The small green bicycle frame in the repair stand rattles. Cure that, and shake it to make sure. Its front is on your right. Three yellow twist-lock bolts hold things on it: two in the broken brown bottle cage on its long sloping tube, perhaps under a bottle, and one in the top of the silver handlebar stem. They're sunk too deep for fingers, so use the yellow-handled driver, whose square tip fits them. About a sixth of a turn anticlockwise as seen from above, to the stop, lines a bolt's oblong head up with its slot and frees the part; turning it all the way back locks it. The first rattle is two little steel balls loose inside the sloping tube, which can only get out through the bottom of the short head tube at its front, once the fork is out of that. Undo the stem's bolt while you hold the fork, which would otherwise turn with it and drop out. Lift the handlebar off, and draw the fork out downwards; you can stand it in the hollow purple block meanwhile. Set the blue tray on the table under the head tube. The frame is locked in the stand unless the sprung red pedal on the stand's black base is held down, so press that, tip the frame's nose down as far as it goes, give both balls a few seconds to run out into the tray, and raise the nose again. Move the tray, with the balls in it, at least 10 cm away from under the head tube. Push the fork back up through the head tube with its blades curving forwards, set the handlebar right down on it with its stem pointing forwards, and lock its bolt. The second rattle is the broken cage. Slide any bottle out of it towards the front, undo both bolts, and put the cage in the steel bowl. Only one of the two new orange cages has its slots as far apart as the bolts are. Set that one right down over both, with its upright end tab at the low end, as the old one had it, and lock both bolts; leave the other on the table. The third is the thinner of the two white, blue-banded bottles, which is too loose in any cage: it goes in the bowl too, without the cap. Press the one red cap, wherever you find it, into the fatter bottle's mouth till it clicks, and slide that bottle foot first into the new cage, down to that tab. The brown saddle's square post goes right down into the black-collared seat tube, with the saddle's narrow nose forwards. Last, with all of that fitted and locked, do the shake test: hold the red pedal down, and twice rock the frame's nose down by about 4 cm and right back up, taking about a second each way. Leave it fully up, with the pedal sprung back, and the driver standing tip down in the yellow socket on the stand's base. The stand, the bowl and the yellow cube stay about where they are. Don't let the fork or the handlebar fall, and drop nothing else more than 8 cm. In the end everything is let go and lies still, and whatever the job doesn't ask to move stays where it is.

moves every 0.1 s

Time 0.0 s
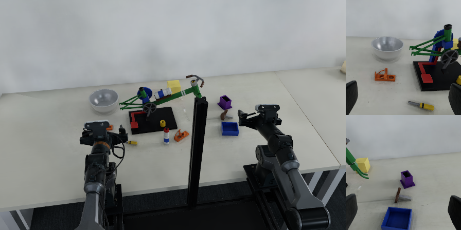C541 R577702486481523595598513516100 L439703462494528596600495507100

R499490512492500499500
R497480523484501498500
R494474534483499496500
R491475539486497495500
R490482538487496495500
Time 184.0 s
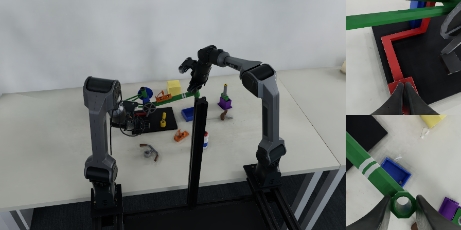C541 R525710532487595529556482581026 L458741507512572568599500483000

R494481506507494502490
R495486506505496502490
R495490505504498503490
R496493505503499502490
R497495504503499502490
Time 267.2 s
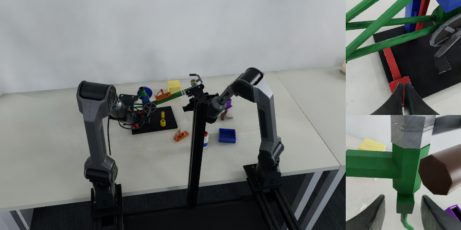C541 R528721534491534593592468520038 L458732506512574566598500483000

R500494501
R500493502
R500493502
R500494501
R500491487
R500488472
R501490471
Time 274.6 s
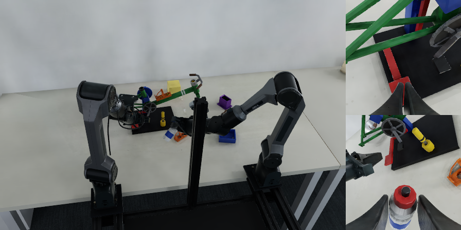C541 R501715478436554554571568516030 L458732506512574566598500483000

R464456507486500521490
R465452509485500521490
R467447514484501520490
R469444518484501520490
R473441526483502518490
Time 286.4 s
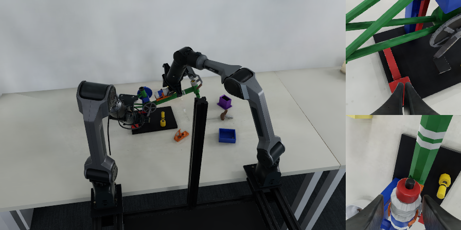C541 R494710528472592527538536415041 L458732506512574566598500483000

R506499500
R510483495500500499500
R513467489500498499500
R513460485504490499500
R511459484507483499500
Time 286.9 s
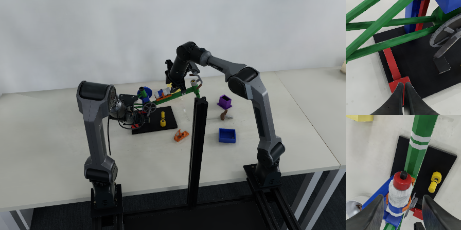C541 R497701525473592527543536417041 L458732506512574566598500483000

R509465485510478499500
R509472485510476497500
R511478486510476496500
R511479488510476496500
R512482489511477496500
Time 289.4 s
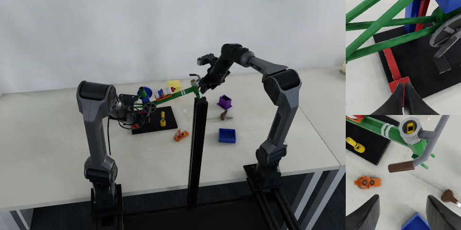C541 R536700516470593523574508566049 L458732506512574566598500483000

R522526512505476491500
R522529513503475492500
R523531514502475492500
R523532514502475494500
R523534514502476494500
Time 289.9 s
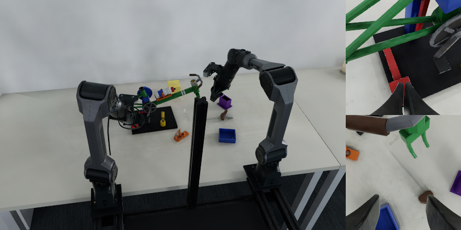C541 R546712521474595515548500588049 L458732506512574566598500483000

R515523511502483497500
R515524511501483498505
R517527512500482498505
R514524511500484498500
R515526511500484498500
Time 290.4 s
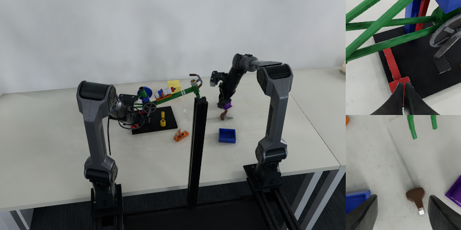C541 R554724524475597507525500597054 L458732506512574566598500483000

R515526512500484499500
R515525512501484500500
R512522512501486500500
R509518511501489501500
R507514509501491501500
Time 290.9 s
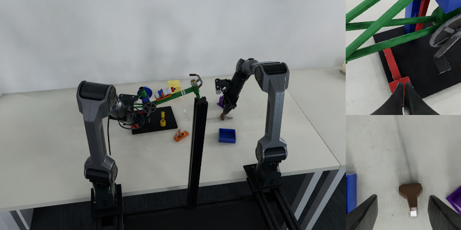C541 R560734527475597500506502600054 L458732506512574566598500483000

R506511508501493501500
R504509508502494501500
R503507508502495501500
R503507507502495501500
R503507507501496501500
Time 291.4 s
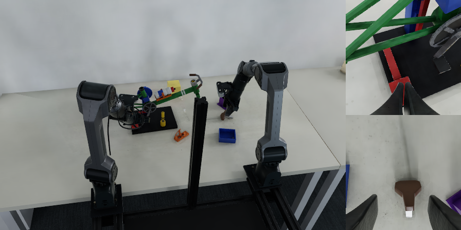C541 R562738528475597498498502600054 L458732506512574566598500483000

R503507507501496501500
R502505506501497501500
R501502505
R500500505
R500499505
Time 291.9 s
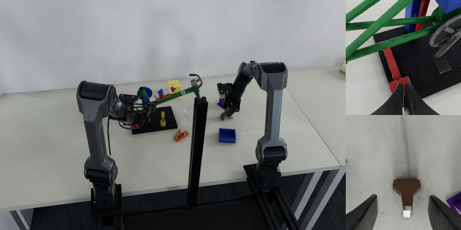C541 R563739528475597497495502600054 L458732506512574566598500483000

R499499505
R499499503
R500500502
hold
hold
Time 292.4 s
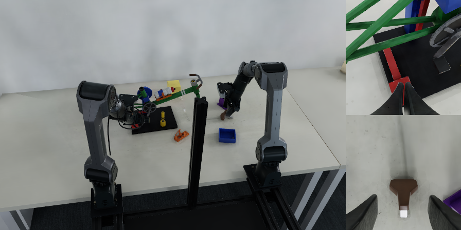C541 R562739529474597498495501600054 L458732506512574566598500483000

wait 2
R495509500500499500500
R491518500500497500500
R490521500
R491521498
R492519496
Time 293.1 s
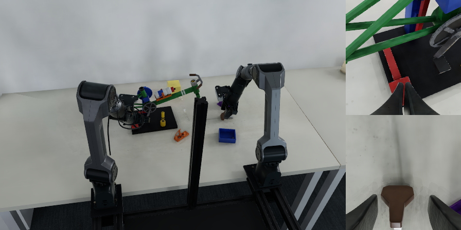C541 R561745531474597499494499600054 L458732506512574566598500483000

R494517495
R495512495
R496507495
R497503494
R497502494
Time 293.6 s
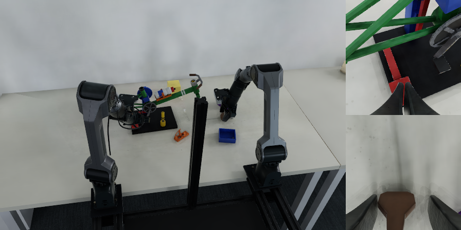C541 R560749531474597499494500600054 L458732506512574566598500483000

R498502494499499500460
R498501496499499500460
R499500498500499500461
R499500499500500500464
R499500499500500500464
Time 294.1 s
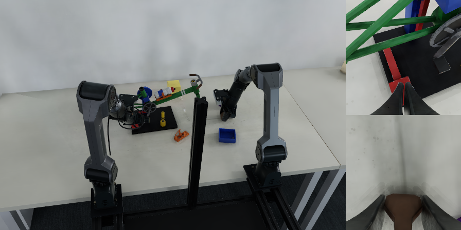C541 R559749530474597498493500600037 L458732506512574566598500483000

R499500499500500500464
R500485500500501501490
R501469501500502501490
R497454512503508506490
R493446524507513510490
R487443535509515514490
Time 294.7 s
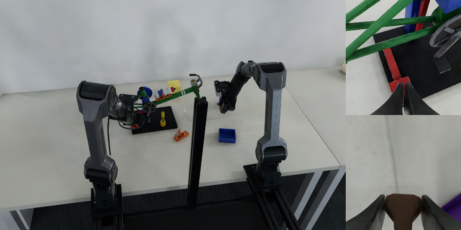C541 R557736533468594504499495600037 L458732506512574566598500483000

R482441541510516516490
R474440540510512517490
R470441538510510517490
R465441535510506516490
R461442532510504516490
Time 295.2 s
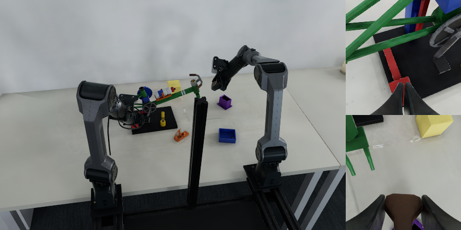C541 R545714550450583523516482597037 L458732506512574566598500483000

R455444527508501516490
R453448523507500516490
R450451517506498516490
R448452513506496516490
R445454507505494516490
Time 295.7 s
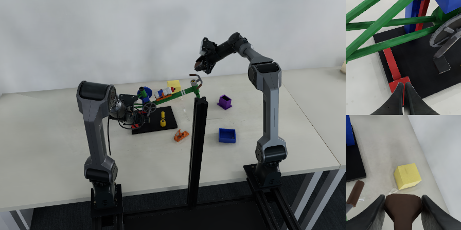C541 R524695558433567530517475595037 L458732506512574566598500483000

R443455503504493516490
R448462498502493513490
R455468494501494511490
R460473493501494510490
R474480495501496508490
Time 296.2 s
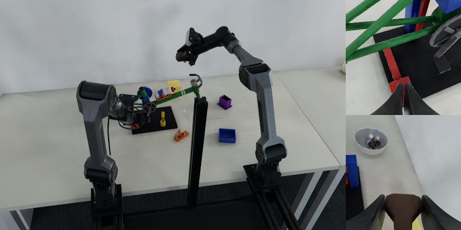C541 R504682557420555525511473596037 L458732506512574566598500483000

R474482493500496507490
R470482490500495507490
R465479487500494508490
R473483489500495507490
R473485486499494507490
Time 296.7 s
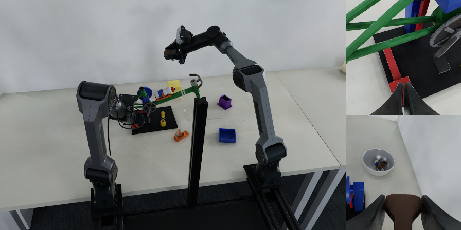C541 R491677552414547518506474596037 L458732506512574566598500483000

R470486484498493507490
R466485481498492507490
R474488484498494506490
R475490481497494505490
R473492478496494505490
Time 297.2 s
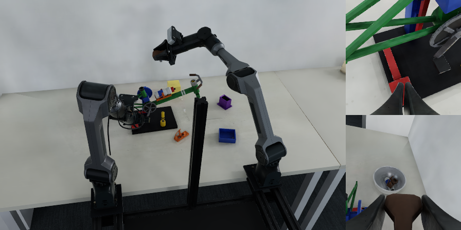C541 R479675545409541509498476597037 L458732506512574566598500483000

R469492476496493506490
R477493481497494505490
R477496479496494504490
R477500475494493503490
R474502472493492503490
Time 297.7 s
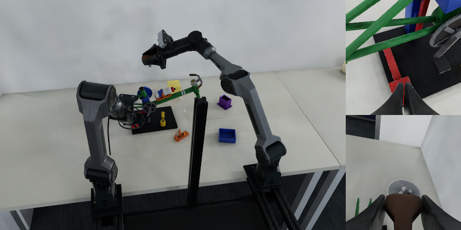C541 R468676536407537498490482598037 L458732506512574566598500483000

R481500478494494502490
R483505476493495501490
R485508476492495500490
R487510477491495500490
R489508480492496500490
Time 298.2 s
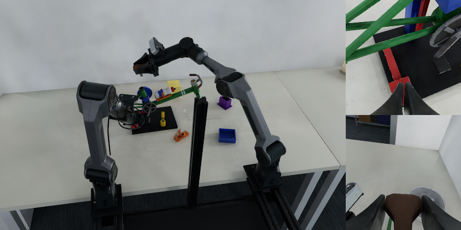C541 R460681526408537487482491598037 L458732506512574566598500483000

R493506486494497500490
R497508491495498499490
R500509494496499499490
R501509496497499499490
R502506496
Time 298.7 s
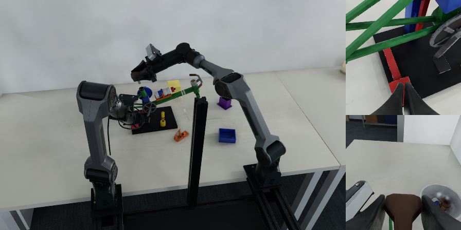C541 R458687521409538482480499598037 L458732506512574566598500483000

R502501497499499501490
R502500497
R501498498499500501490
R501498498
R501495500
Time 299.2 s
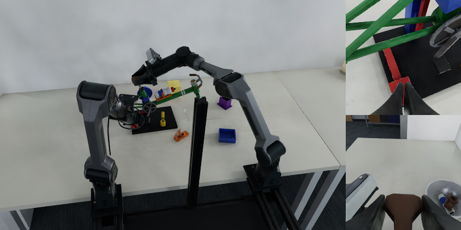C541 R459691520410539479479503598037 L458732506512574566598500483000

R501493501
R500490502
R500489502
R500489502
R501489502
R501490502
R500492501
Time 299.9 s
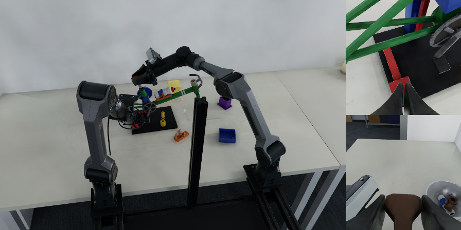C541 R459690520410538480479502598037 L458732506512574566598500483000

R500496501
hold
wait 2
R501502502
R502503504
R502505504499500499490
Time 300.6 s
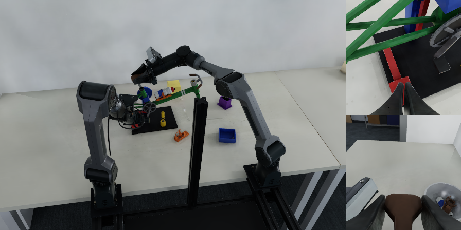C541 R459688520409537480479501598037 L458732506512574566598500483000

R503508504
R504511504497501498490
R504514504496501497490
R504515504496501497490
R504515503496501497490
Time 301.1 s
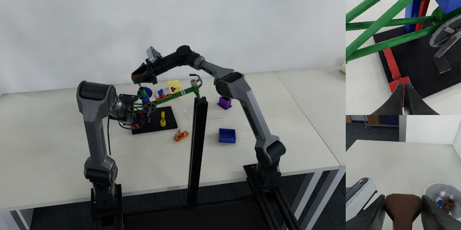C541 R459689520409537480479501598037 L458732506512574566598500483000

R504516503496501497490
R504516503496501497490
R505517503497500498490
R506519503499500499490
R505517503
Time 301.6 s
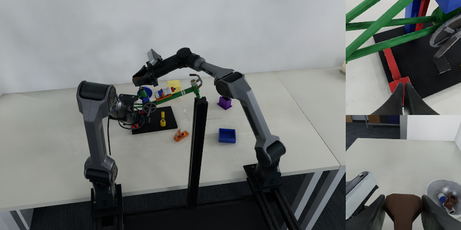C541 R460692520410538480479502598037 L458732506512574566598500483000

R505515503
R505515502500500499490
R505513502
R505512501500499500490
R505512501501499501490
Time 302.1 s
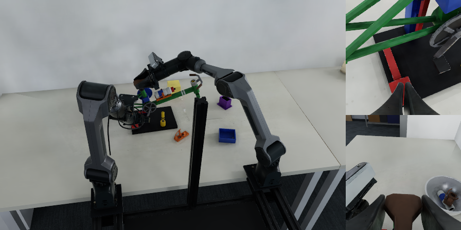C541 R461696520410538480478500598037 L458732506512574566598500483000

R504510501
R504508501
R503506501
R503505501
R502505501
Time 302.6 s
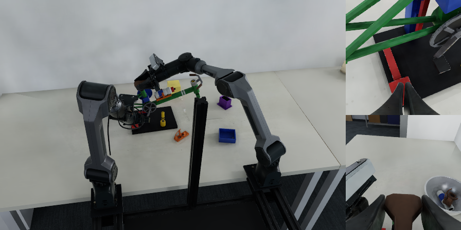C541 R461697520409537480478499598037 L458732506512574566598500483000

R502505501
R502504501
R502503501
R501502501
R501501501
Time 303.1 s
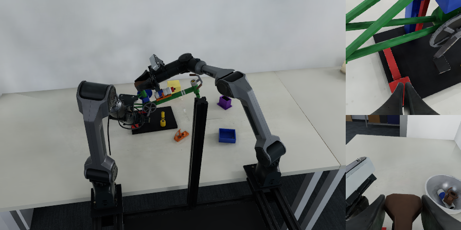C541 R461698521409537480478500598037 L458732506512574566598500483000

R501502501
R501502501
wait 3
R501501500500500499518
R501501500500500499518
R501501500500500500514
hold
R499500497
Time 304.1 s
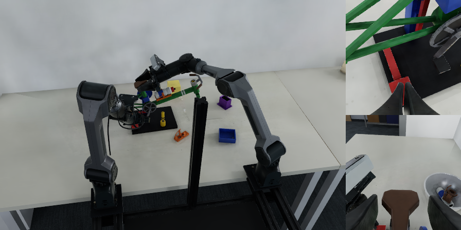C541 R462698521409537480479500598054 L458732506512574566598500483000

R498499498
R498499498
R508486501500501500500
R517473504
R520463509501509499500
R520460512501517499500
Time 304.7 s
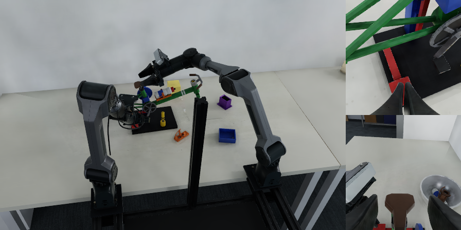C541 R466690522409538485483499599054 L458732506512574566598500483000

R517466511500522499500
R515472511499525499500
R516482504498525498500
R518489498497525497500
R521498491496524497500
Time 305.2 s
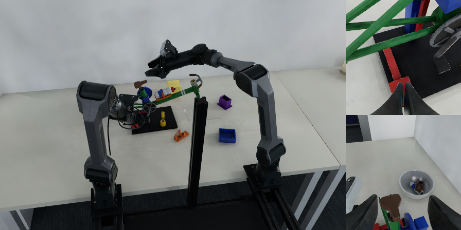C541 R474680524410541515517500599054 L458732506512574566598500483000

R524505488495525497500
R528514485495523496495
R530519484496522496495
R524517488497517497500
R523519489498515497500
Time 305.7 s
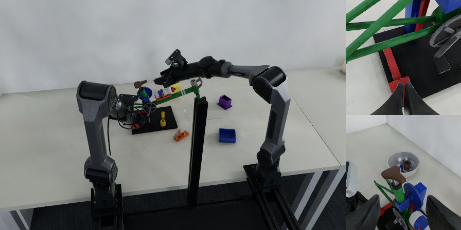C541 R485686517420547537544503590049 L458732506512574566598500483000

R525521489499515496500
R528524487499515496500
R530526488499515496500
R531527490500515495500
R531527491500515496500
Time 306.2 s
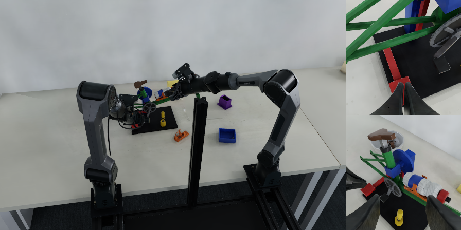C541 R498697510433554551560500580049 L458732506512574566598500483000

R522517495500511498500
R523516497501512498500
R526519498502513497500
R532524497503515496500
R523516499502511497500
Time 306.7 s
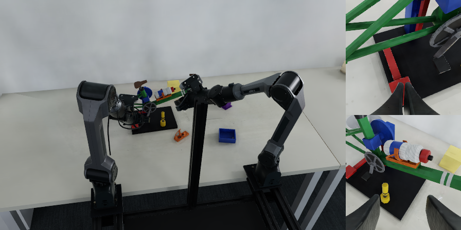C541 R509707508446557562573495569049 L458732506512574566598500483000

R525514503504512497494
R529516505506513497494
R530517505506513497500
R530514511509515497500
R529512517512517496500
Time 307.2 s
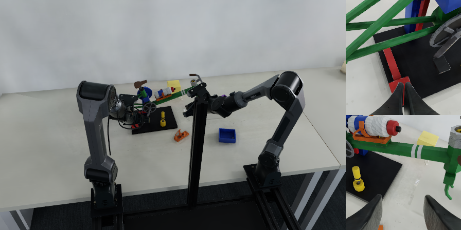C541 R521713510461554575583486554044 L458732506512574566598500483000

R521509514510513497500
R517505518511512497500
R513503521511511498500
R511503522511511498500
R507501520510509499500
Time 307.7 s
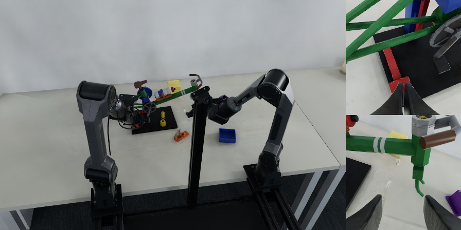C541 R528717517478545586590475536044 L458732506512574566598500483000

R503499518509507500500
R500497516508506501500
R500497515507505501500
R500497514506504501500
R501497513506504501500
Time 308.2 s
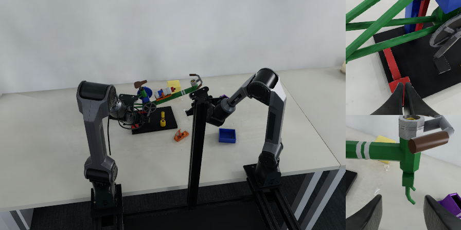C541 R529717522485539591592472527044 L458732506512574566598500483000

R500497513506504501500
R500497512506504501500
R499497509504503501500
R499497506503502501500
R499497505
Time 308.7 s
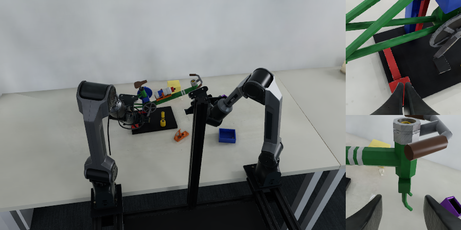C541 R529717524487535593593471523044 L458732506512574566598500483000

R500498504
R500498504
R500498504
R500498503
R500499502
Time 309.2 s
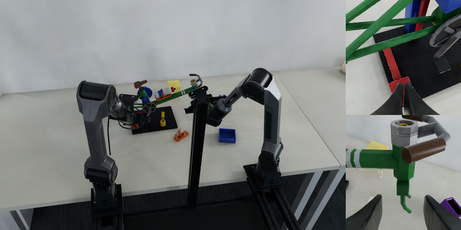C541 R529717525488534593593471522044 L458732506512574566598500483000

hold
hold
hold
hold
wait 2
R500505510 L500502500
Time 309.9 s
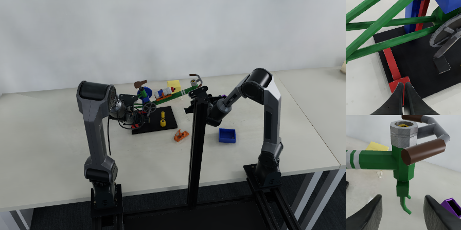C541 R529717526488533594593472522044 L458732506512574566598500483000

R500510521 L500504500
R499510521 L500505500
R497508516 L500507500
R496507512 L500509499
R496507511 L500509499
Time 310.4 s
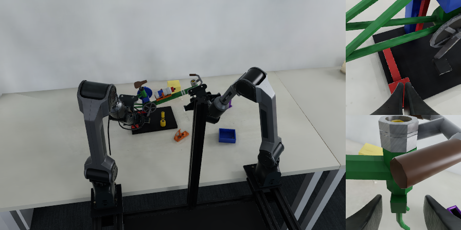C541 R529719534489532594594471521044 L459733506512574567598500482000

R497506507 L500509499
R498504502 L500509499
R499503500 L500509499
R499503499 L500509499
R499503499 L500510498
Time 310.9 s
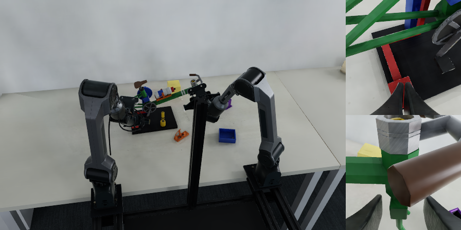C541 R529720535489532594593471521044 L459735506512574567598500483000

R499503499 L500510498
R499502499499499500460 L500508499
R499502499500499500460 L500505499
R500501499500500500472 L500504499
R501500500500500500485 L500504499
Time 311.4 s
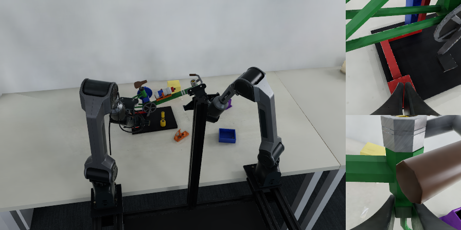C541 R528721535488533593593472522016 L458736506512574567598500483000

R501500500500500500485 L500504499
R501500500500500500485 L500503499
R501498499500500498490 L500506499
R500496499 L500508499
R500495499501500497490 L499509500
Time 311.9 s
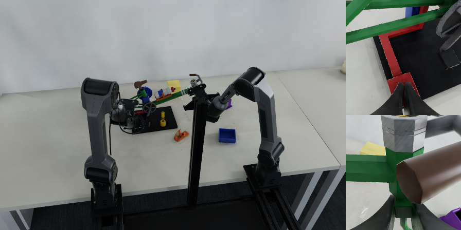C541 R529721535488533594593471522016 L458739506512574566598500483000

R500495499 L499509500
R499495499 L500510500
R499495499 L500512498
R499495499 L499512496
R499495499 L499510495497500501500
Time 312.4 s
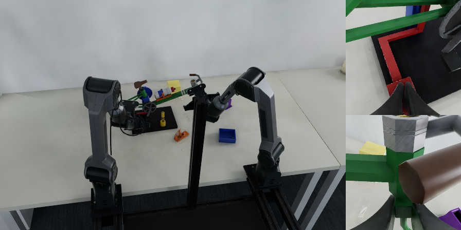C541 R529721535488534593593470522016 L459740507512572568598500483000

R499495499 L499508495497500501500
R500496499 L499508495496500501500
R500496500 L499508494496500501500
R500496500 L499508494496500501500
R500496500 L499508495496500501500
